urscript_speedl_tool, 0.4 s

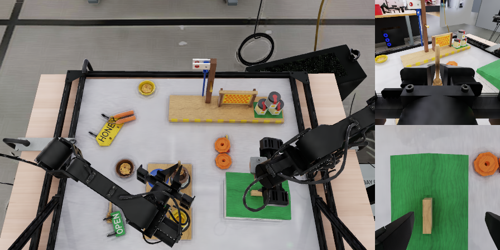R 216 798 211, -26 97 2, 5 0 100, 67. L -20 823 248, 49 24 84, 86 0 -51, 7. Camera 1000, 1 90 43, 100 -1 0

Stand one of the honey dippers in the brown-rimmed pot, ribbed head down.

speedl(in_tool([0.000, 0.000, 0.000, 0.00, 0.00, 0.00]), a=5) # right
rq_move(37) # right
speedl(in_tool([-0.051, -0.001, 0.013, 0.00, 0.00, 0.00]), a=5) # left
rq_move(255) # left
